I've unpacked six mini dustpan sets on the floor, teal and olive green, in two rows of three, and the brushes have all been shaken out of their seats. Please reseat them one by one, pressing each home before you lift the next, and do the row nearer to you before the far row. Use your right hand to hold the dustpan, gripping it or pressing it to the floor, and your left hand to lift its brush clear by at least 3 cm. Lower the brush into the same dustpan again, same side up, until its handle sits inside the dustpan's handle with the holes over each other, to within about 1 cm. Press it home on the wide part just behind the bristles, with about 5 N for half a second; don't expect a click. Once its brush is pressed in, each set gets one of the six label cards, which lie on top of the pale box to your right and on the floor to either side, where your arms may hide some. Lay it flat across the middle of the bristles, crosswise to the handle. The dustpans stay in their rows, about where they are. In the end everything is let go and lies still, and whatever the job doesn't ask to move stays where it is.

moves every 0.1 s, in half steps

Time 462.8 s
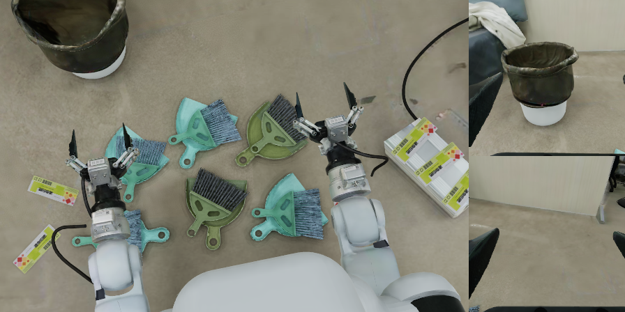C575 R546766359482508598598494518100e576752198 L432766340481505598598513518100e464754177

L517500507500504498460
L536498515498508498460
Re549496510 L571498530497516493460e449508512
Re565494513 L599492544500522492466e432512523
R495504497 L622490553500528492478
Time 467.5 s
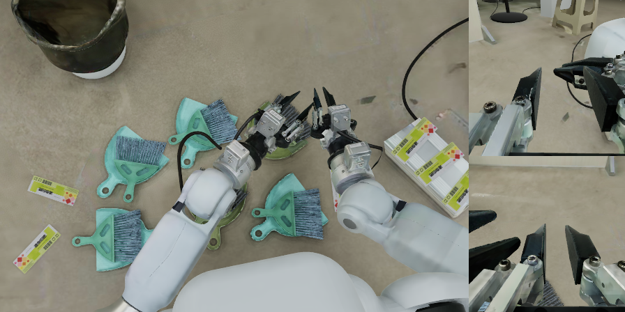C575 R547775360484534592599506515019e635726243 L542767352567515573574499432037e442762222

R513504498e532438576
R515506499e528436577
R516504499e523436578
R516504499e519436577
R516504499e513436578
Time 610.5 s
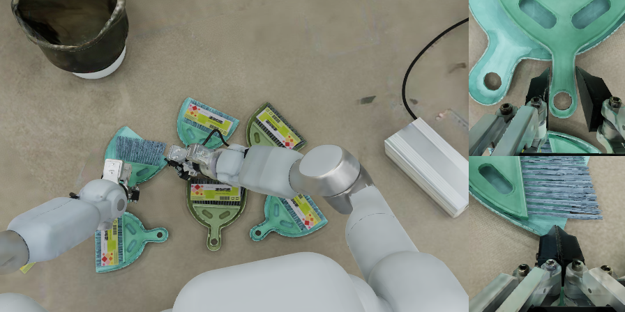C575 R454865341434571525534497594000e552739300 L433860322501595530598505481022e392717257

R499502494 L500502498498500500478
R501502496 L500502498500500500478
R501502496
R501502496
R501502496
R501502496
R501502496
R501502496
R501502496
R501502496
R501502496 L500492500
R501502496 L500482500502500498490
R501502496 L491464504509510498490
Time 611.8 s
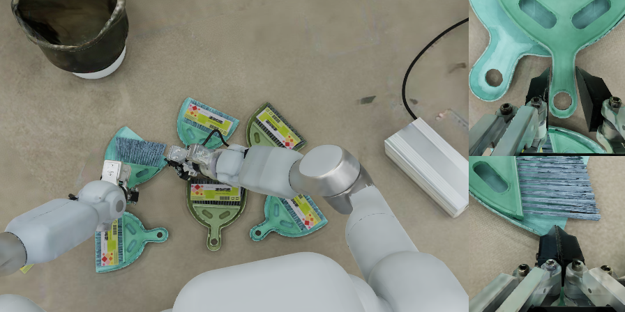C575 R454865341434571525534497594000e552739300 L432858321502595531598505479022e391715256

L484450511513518496490
L462448517513538494490
L449454522514556493490
L432462525513552496490
L434468526510546500490e484472489
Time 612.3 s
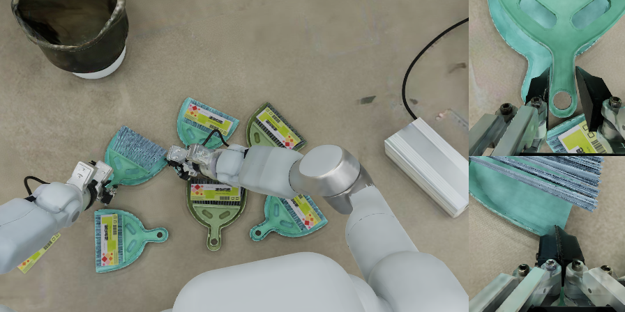C575 R454865341434571525534497594000e552739300 L423848323522591536581503442022e384705252

L459488522504528501490e496492497
L476504520502508500490
L499528514498504502490
L505546507493500503490
L503540505
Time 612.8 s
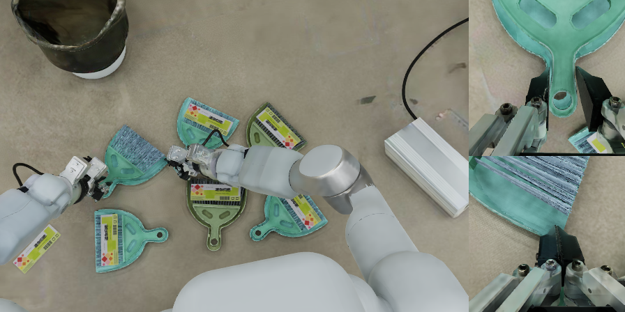C575 R454865341434571525534497594000e552739300 L419854325524592532576503435022e386708254

L500528502498500502490
L499512504
L503500507
L501496506
L503496507
L503496507
L503496507
L503496505
L503496505
L501498504
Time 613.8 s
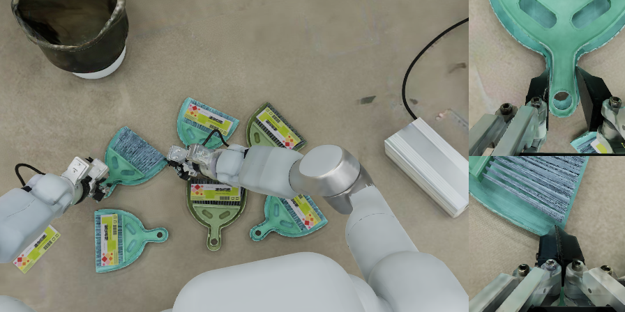C575 R454865341434571525534497594000e552739300 L419857325523592531576503435022e388710256

hold
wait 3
L500502500495498503490
L500506500493498505490
L502510502493498505506
L496514499493498507500
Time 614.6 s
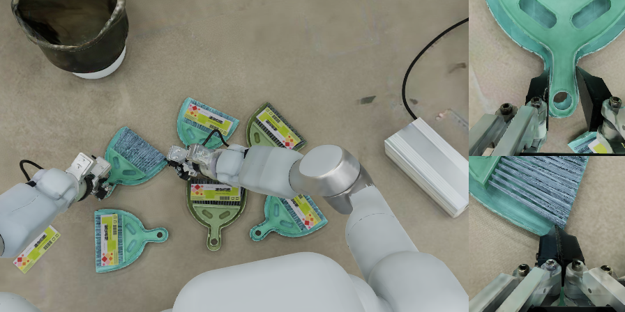C575 R454865341434571525534497594000e552739300 L420858325520594528577502436022e390711258

L496512499495498505500
L496508499
L495506497498500502514
L497506495
L499504494500500500496
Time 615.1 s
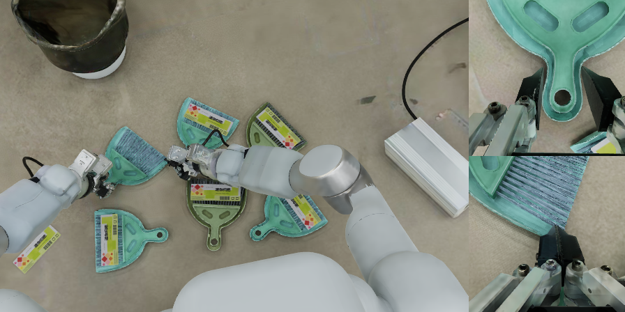C575 R454865341434571525534497594000e552739300 L419859326519595526577503436032e391711260

L497504493500500500490
L495504493498500500492
L497504493
L497502495
L499502496
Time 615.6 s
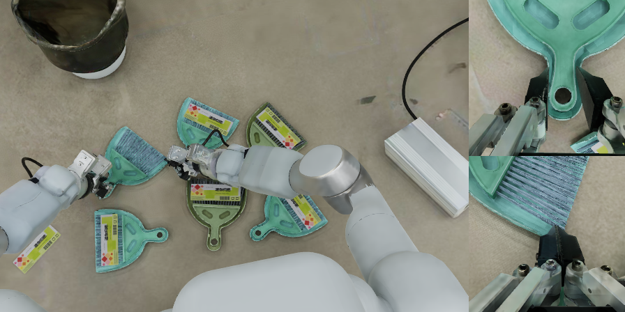C575 R454865341434571525534497594000e552739300 L419859326519595526577502436023e391712260

hold
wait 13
L505496505500500500477
L510492512500500500477
L528492536495500503487
L546492558491500506500
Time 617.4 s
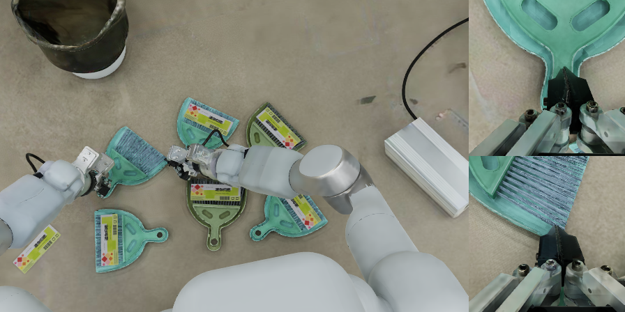C575 R454865341434571525534497594000e552739300 L421860327516596522577501437000e393712263

L552496567486502509500
L539504559481502513500
L520506543490500510500
L505506525497500505500
L493504507
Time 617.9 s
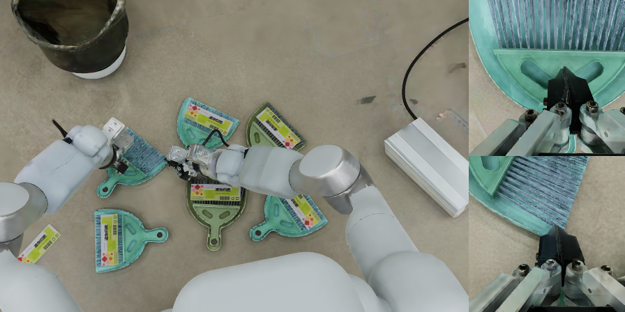C575 R454865341434571525534497594000e552739300 L428861337510599512577500436000e405715275

hold
hold
L504500501
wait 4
L500502500
L500504500
L500506500
L500506500
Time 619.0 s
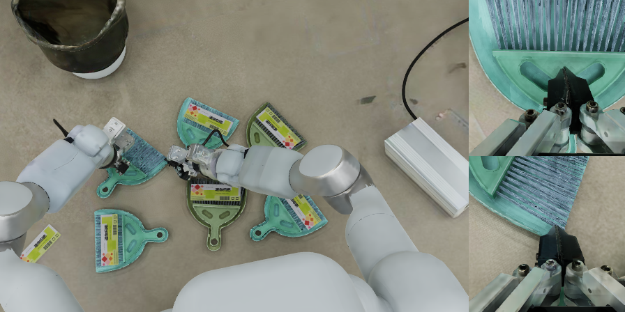C575 R454865341434571525534497594000e552739300 L429862337510599511577500436000e406716275

L500506500
L500504500e507492514
L498504500e509490516
L500500500500500500500
L500500500
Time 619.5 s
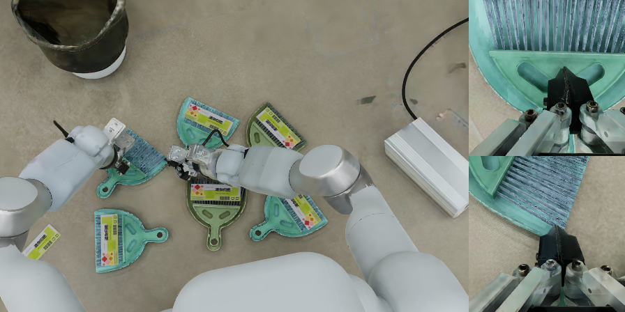C575 R454865341434571525534497594000e552739300 L429862337510599511577499436000e407715277

hold
hold
hold
L500502500
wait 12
R503492496 L498490498
R507484495 L498478498
R525460499500500498540 L482450486500502500540
R538436505501500496540 L470428478502502500540
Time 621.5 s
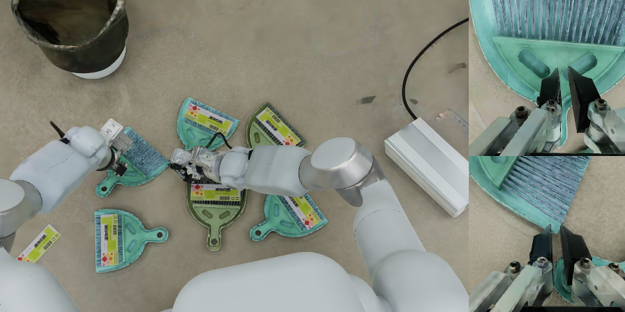C575 R458861339436573525534498594019e560735304 L427856334510599511577499436018e402710274

R558418507500500492540 L444426454502502502540
R571412502500500490527e605432545 L436432434502504500528e428422449
R589418503498500487514e606432533 L420454419500504500515e434432440
R597428503497502485506 L413470414500504500507
R604438508500502482500 L410484411
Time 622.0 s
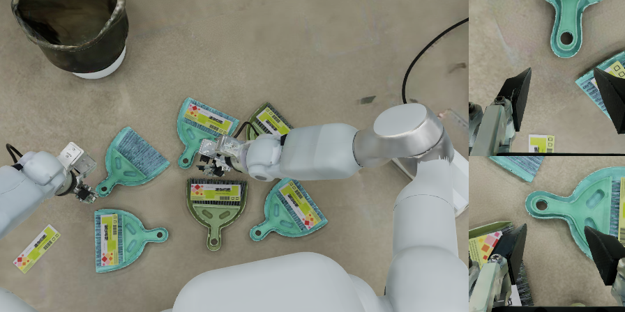C575 R483845339448582524534494594055e584719313 L407845315509599512575501434055e385695260

R611448506500502482500 L408492408502502500500
R615454504498502481500 L406498410
R619454507498502479500 L406502408500502502500
R616452511500502480500 L409518415
R617454509500504480500e550420504 L410532417502502502500e486514448
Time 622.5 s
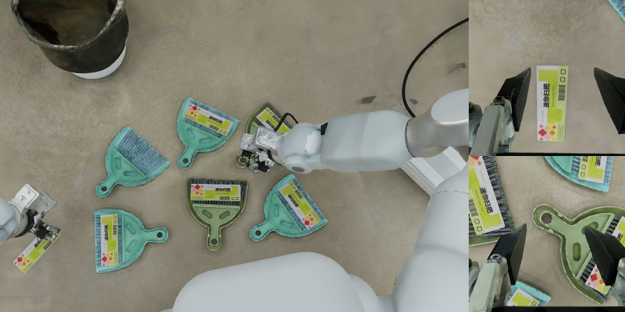C575 R516836338466591522534490593055e603702314 L384847293509599513572502431056e378691245

R618456509500504480500e542416502 L418554421e496536467
R620454511500502480500 L426570428500500502500
R622454512500502480500 L452560454
R618456509500502480500e533420490 L466542467
R612458510500502480500e519418496 L484520489
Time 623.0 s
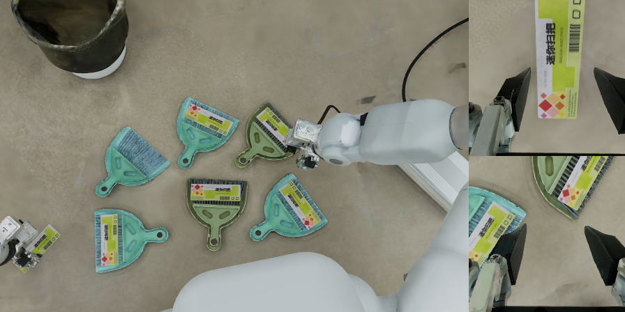C575 R548827338486597520534485593055e613684312 L371860280508599513572503430056e379700242

R609456513500502480500 L492506498
R581466512501502486500 L499498504
R549476512502502492500e495452503 L501498504
R519486508e484464511
R506490513
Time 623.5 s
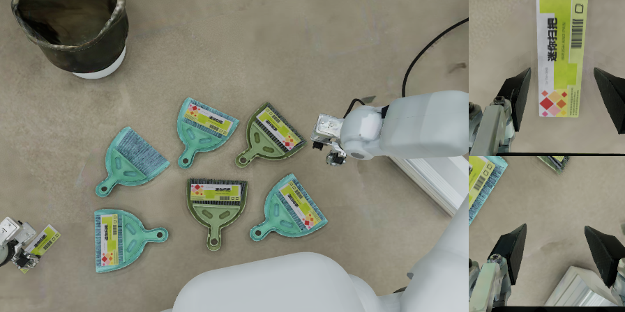C575 R564821338496598519533483593055e615673311 L370860280508599513572503430056e379701242

R496494509
R494494509
R494494509
R496496507
R497498504
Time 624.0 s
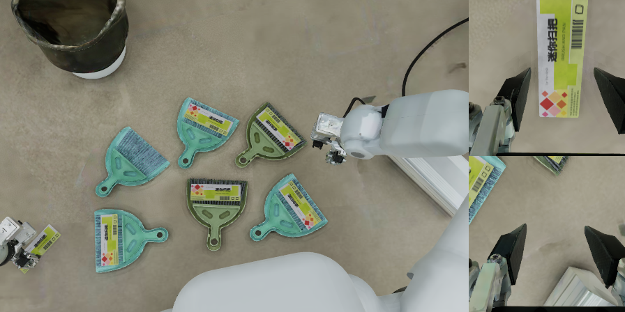C575 R564821339496598520533482593055e614673311 L370860280508599513572503430056e379701243

hold
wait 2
L500508500
L502514502
L504524503
L504530503
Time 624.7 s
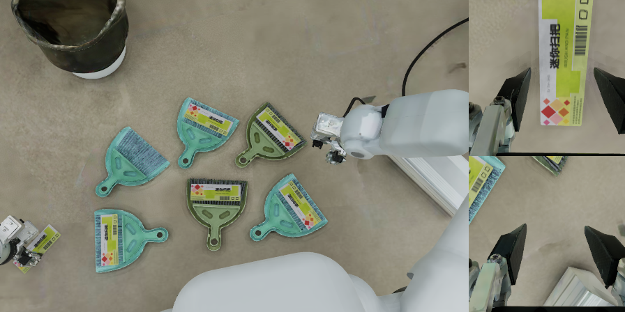C575 R563821339496598520533482593055e614673311 L371863281508599513572503431056e380703244

L500524498
L499514496
L499508496500500500495
L500504498500500498495
L499502496500500500492
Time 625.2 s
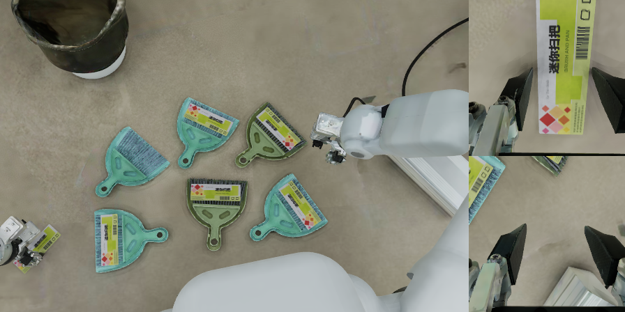C575 R563821339496598520533482593055e614673311 L371865281509599514572503431051e382706245

L498502498500500500492
L501502496500500500492
L498502498500500500492
L498502498500500500492
L500502498500500500492
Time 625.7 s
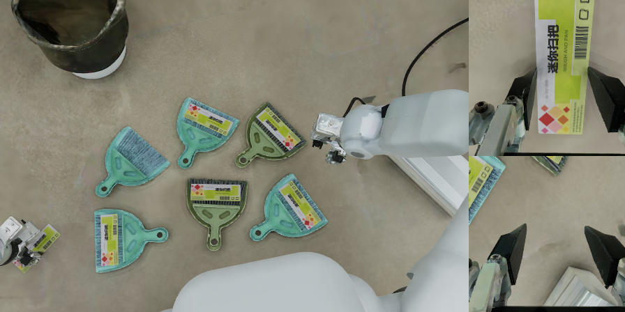C575 R563821339496598520533482593055e614673311 L371865281509599514572503431045e382706245

L500504498500500500495
L500504498500500502506
L500494498
L500486498
L512460511498492500500
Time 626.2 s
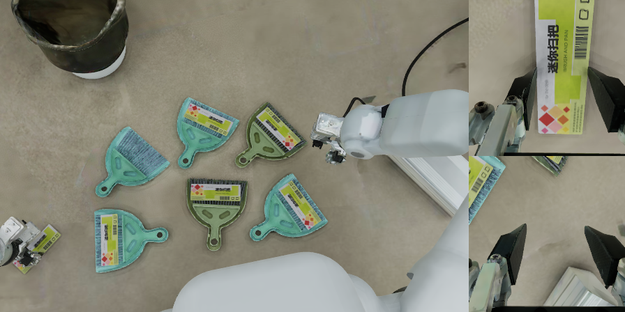C575 R563821339496598520533482593055e614673311 L371863281508599513573503431045e381704244

L522438525498482500500
L548424554500470498500
L568420570498460498500
L587434588499452496500e494482489
L591448595500448498500e501504504
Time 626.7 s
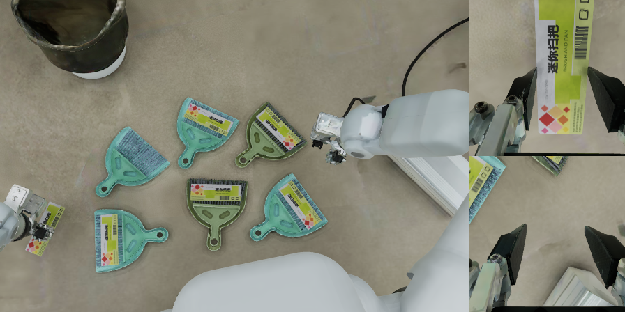C575 R563821339496598520533482593055e614673311 L384847295503599512593502463045e378695241

L598470595500444498500
L602486593498442498500
L602496593500442500500
L598500593500442500500
L596504590500442500500
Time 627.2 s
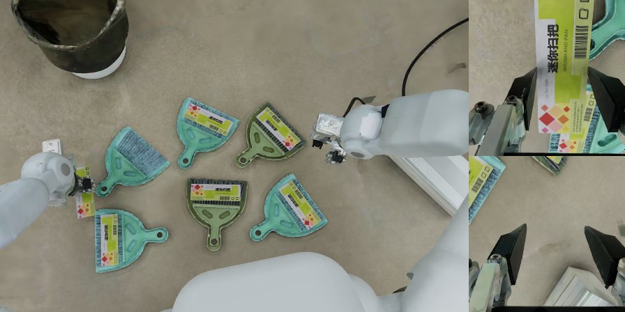C575 R563821339496598520533482593055e614673311 L408844319496599510598502518045e385705253

L589504595502442502500
L590516591504442503500
L586526590504442501500
L577542576504446501500
L565550572504450503500
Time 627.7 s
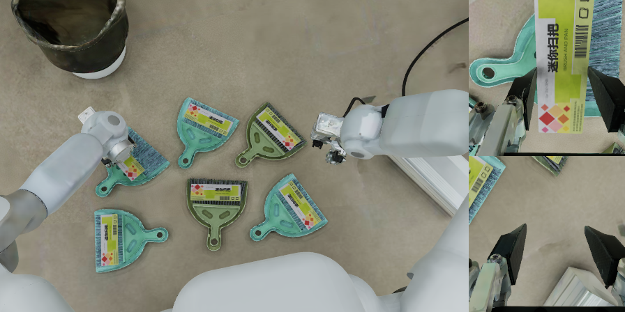C575 R563821339496598520533482593055e614673311 L430849342489599509576502565045e403719270

L546544548502464502500
L526532532502478502500
L502518513500488502500e529528500
L498508502e512518492
L499504496
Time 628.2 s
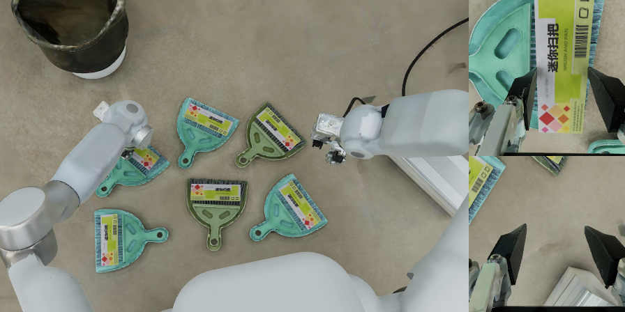C575 R563821339496598520533482593055e614673311 L435855348487599509566502575045e414727274

hold
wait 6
L502506498500504502500
L505512497500506502500
L509522496500508500500
L509528496502510500500
